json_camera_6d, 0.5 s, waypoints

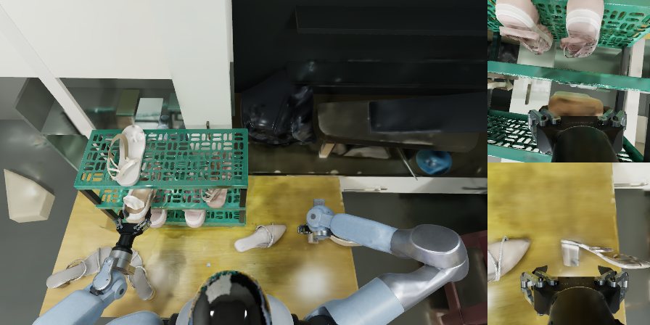R 305 305 1249, 15 39 91, 99 1 -16, 102. L -402 164 1114, 9 -79 61, -99 -1 14, 93. Camera 1361, 1 -49 -87
{"right": {"position": [0.305, 0.305, 1.249], "rotation": [0.071, -0.921, 0.382, 0.986, 0.008, -0.164], "gripper": 0.102}, "left": {"position": [-0.402, 0.164, 1.114], "rotation": [0.105, 0.612, 0.784, -0.990, -0.007, 0.138], "gripper": 0.093}}

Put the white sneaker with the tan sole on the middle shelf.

{"right": {"position": [0.305, 0.304, 1.250], "rotation": [0.070, -0.921, 0.383, 0.986, 0.006, -0.165], "gripper": 0.103}, "left": {"position": [-0.405, 0.124, 1.158], "rotation": [0.105, 0.633, 0.767, -0.991, 0.004, 0.133], "gripper": 0.053}}
